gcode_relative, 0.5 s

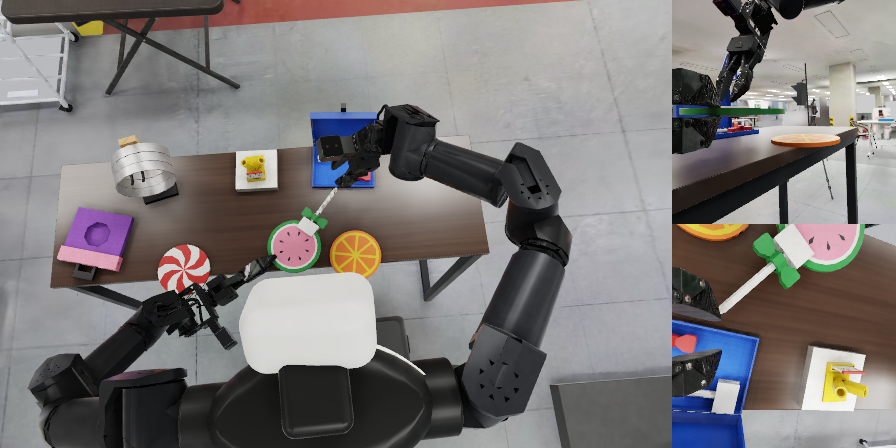R 526 -71 113, 7 41 -91, 98 12 13, 31. L 336 107 76, 46 -89 1, 3 0 -100, 7. Camera 38 -32 1269, 30 -2 -95, -11 -99 -1

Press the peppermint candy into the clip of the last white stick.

T1 G91 G1 X46.1 Y-18.3 Z-24.2 A-3.2 B-3.5 C-6.9 S23.5
T2 G91 G1 X-24.7 Y-18.0 Z-12.9 A-0.7 B-1.1 C18.8 S0.0
